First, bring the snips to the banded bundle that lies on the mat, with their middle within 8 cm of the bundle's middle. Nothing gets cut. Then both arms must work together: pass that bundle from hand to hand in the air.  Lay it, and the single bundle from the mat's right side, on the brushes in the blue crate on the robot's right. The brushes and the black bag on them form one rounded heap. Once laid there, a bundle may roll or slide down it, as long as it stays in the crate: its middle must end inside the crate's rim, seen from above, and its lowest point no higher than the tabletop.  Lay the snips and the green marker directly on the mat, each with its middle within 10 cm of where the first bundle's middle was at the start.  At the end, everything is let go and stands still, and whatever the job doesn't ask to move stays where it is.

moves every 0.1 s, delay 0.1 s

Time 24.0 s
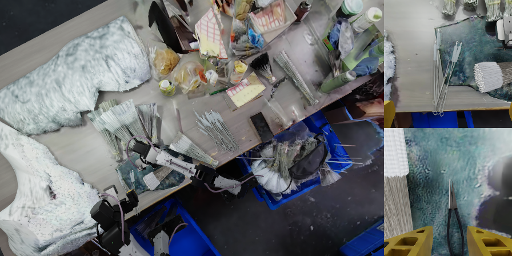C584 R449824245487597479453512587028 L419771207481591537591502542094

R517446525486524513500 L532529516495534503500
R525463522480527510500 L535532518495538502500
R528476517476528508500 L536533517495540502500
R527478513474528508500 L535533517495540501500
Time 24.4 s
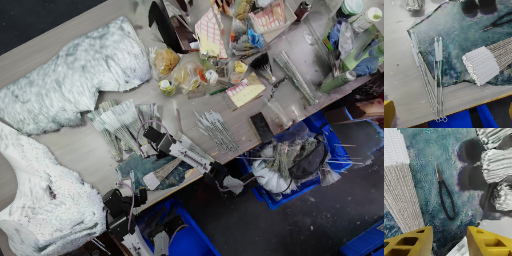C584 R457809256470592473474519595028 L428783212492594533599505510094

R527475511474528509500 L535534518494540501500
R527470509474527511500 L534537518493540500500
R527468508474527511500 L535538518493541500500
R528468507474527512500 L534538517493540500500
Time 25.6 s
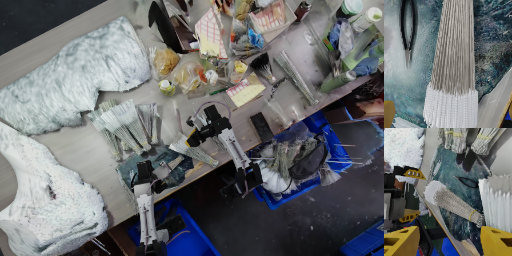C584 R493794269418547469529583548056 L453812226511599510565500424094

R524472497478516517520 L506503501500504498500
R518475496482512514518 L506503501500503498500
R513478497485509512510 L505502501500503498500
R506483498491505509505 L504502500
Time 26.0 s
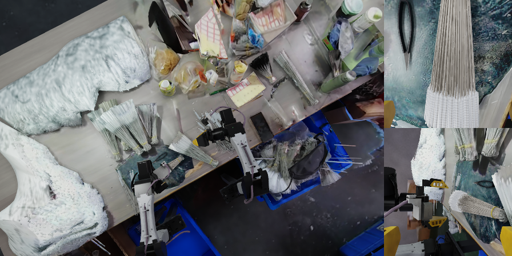C584 R502788269407530478524594525087 L454812226512599510563500422094

R502487498495502506500 L502501500
R499490498497500504500
R499492498498500503500
R499493499498500503500
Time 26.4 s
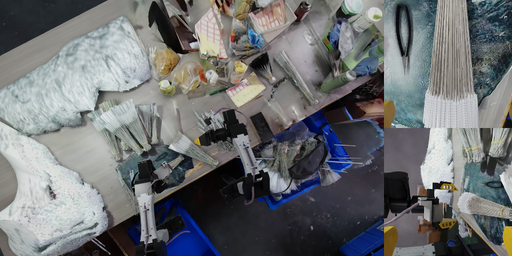C584 R503786269405525479521596520089 L454812226513599510561500421094

R499493499
R500494499
R500495499
R500497500
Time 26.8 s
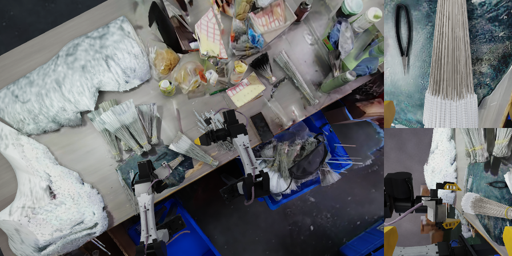C584 R503785268405522479519596519089 L454812226513599510561499421094

R500498501
hold
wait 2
L500511500
L500521500
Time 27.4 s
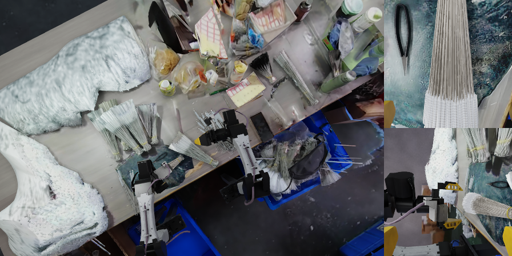C584 R503785268405522479518597518089 L454813226513599510561500421094

L500536498499501500500
L500544497498502500500
L500540495498503500500
L500532495498503499500
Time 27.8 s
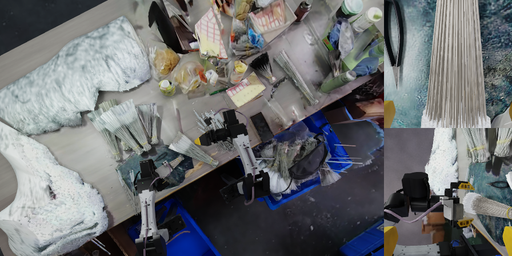C584 R503785268405522479518597518089 L454825227513599510561500421094

L500522497
L500518499
L500510499
L500504499
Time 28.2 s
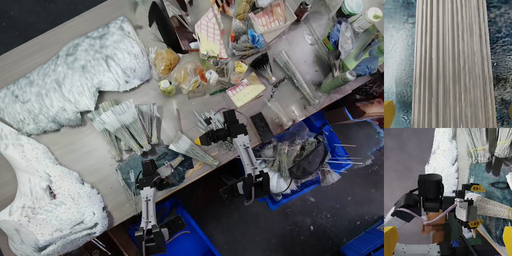C584 R503784268405522479518597519089 L454833226514599509559499419094

hold
hold
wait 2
L500500500500500500460
L500500500500500500460
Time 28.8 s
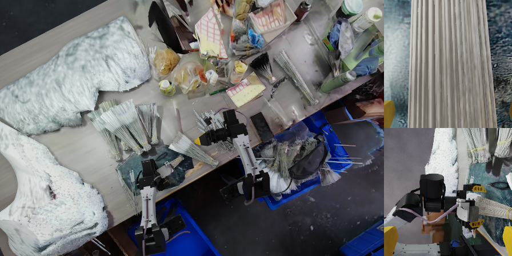C584 R503784268405522479518597519089 L455834226514599509559499419094

L500500500500500500460
L499500500500500501460
L499500500500500501460
L499500500500499501460
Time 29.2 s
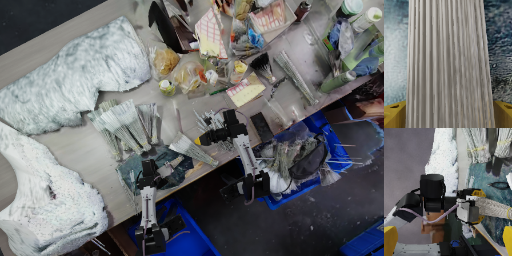C584 R503784268405522479518597519089 L455834226514599509558499419064

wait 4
L499490500
L499479500
L498460502502500501490
L497442507505500501490
L497426524519505503490
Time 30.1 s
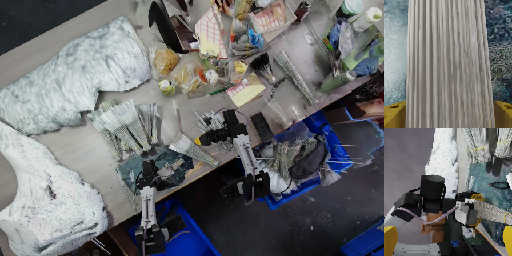C584 R503784268405522479518597519089 L455831221515599500559491420064

L499418534531510503490
L502430532536515503490
L506444527537518502490
L509458524537520502490
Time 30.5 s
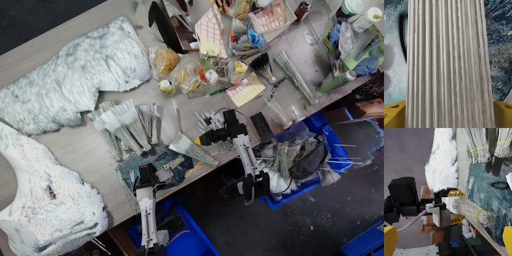C584 R503784268405522479518597519089 L454813228512596524552515416064

L511469514533521501490
L510473512533521501490
L509470514534522501490
L511468514535522501490
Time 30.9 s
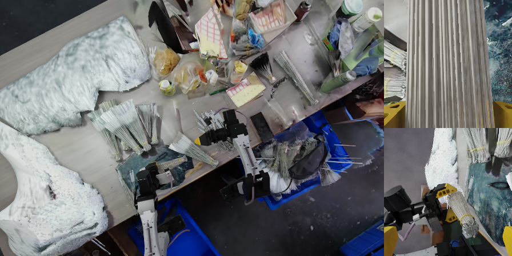C584 R503784268405522479518597519089 L456809234515585551538542418064

L512466514536523502490
L514465513536523502490
L515465512536524502490
R495500493501497500500 L515464512536524502490
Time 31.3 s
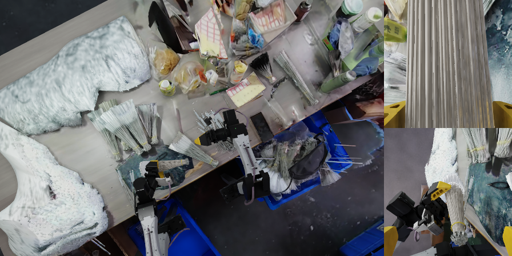C584 R503784268405522479518597519089 L456805239523564573522570432064

R490500487500495500500 L516464510536525502490
R481500476501490500500 L516466510535525502490
R474499467501486500500 L517472508532525502490
R471499462501484500500 L516478505526523501490
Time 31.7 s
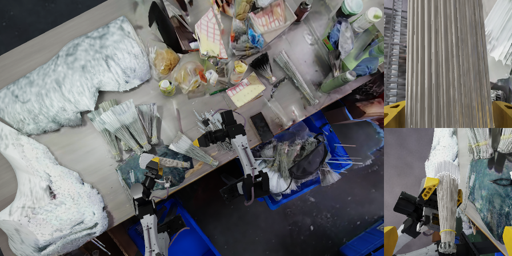C584 R500785265406522474517597519089 L458796246539528588506594467064

R472499463502484500500 L514479504523520501490
R477499469502487500500 L511481502518517501490
R481499475502489501500 L509484501514513500490
R489500484501494501500 L505487499508509499490
